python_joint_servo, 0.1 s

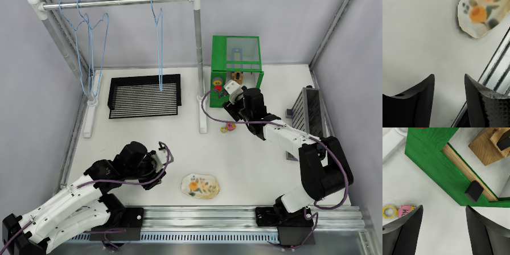R joints 22 87 49 8 3 -28, 417 -168 139, 82 28 -50, 51 -75 42, 58. L joints -44 42 32 -41 11 13, 129 147 111, 30 -57 -77, -88 -47 0, 43. Camera -174 -13 980, 50 4 -87, 0 -100 -4
right.servo_j([0.385, 1.526, 0.864, 0.144, 0.054, -0.487])
right.gripper.move(0.058)
left.servo_j([-0.777, 0.734, 0.551, -0.719, 0.184, 0.232])
left.gripper.move(0.043)

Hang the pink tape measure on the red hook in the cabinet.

right.servo_j([0.365, 1.512, 0.947, -0.095, -0.061, -0.673])
right.gripper.move(0.059)
left.gripper.move(0.044)
